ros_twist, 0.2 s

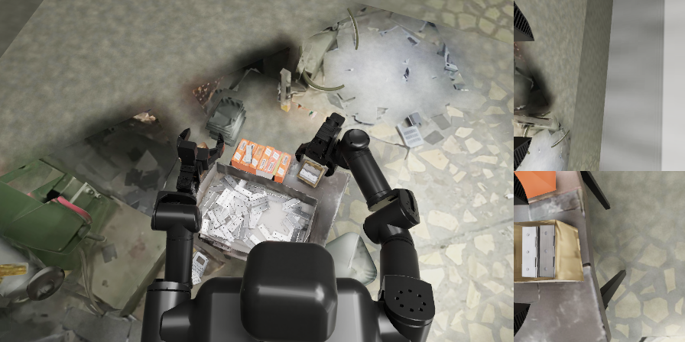R 512 -138 59, -12 7 -99, -51 -86 0, 94. L 583 224 217, 96 -16 -25, -16 -99 1, 94. Camera 17 45 1310, 36 1 -93, 1 -100 -1

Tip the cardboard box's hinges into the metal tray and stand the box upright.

right_twist: {linear: {x: 0.003, y: 0.001, z: -0.019}, angular: {x: 0.04, y: 0.00, z: -0.04}}
right_gripper: {position: 0.094}
left_twist: {linear: {x: 0.000, y: 0.000, z: 0.000}, angular: {x: 0.00, y: 0.00, z: 0.00}}
left_gripper: {position: 0.094}
